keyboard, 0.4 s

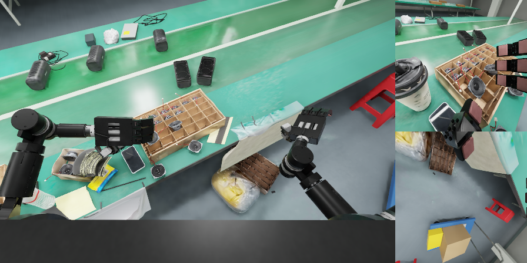R 507 785 509, -11 64 76, 99 0 14, 117, tips -37 84 167, 68 210 227, 66 238 202, 64 257 169. L -291 704 455, 35 91 -22, -67 9 -74, 82, tips -25 -97 159, -5 -183 189, -10 -205 163, -10 -222 133. Base. Camera 906, -1 83 56, 100 1 0

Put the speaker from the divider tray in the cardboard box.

R> middle 1 0 0 L> d20 f37 w39 x1 B 0 0 0.2
